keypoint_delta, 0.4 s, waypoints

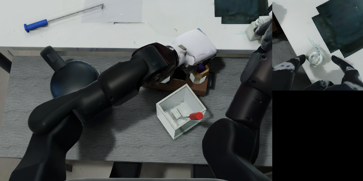R 259 781 436, -29 93 21, 52 -3 86, 44, tips -1 93 169, -4 158 182, -10 98 117, -31 99 119, -48 100 120. L 105 824 337, 3 100 1, 87 -3 50, 12, tips -7 115 157, -7 155 165, 8 110 110, 33 113 109, 41 115 111. Camera 849, -8 95 31, 100 8 0

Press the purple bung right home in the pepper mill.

R500501500521499538476501462t500506498i501487499 L499499499529499518468502483t500500500i500504501m500500500
